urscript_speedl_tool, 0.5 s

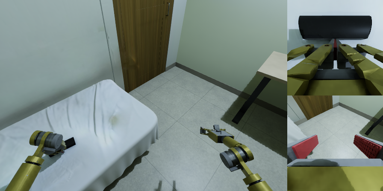R 428 782 516, 2 64 77, 100 -1 -2, 83. L -523 861 399, -19 94 27, 83 0 55, 0. Base. Camera 888, 0 68 73, 100 0 0

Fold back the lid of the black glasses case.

speedl(in_tool([0.000, 0.000, 0.000, 0.00, 0.00, 0.00]), a=5) # right
rq_move(0) # right
speedl(in_tool([0.074, 0.005, -0.036, -0.03, 0.02, 0.03]), a=5) # left
rq_move(255) # left
set_base([0.000, 0.000, 0.000])
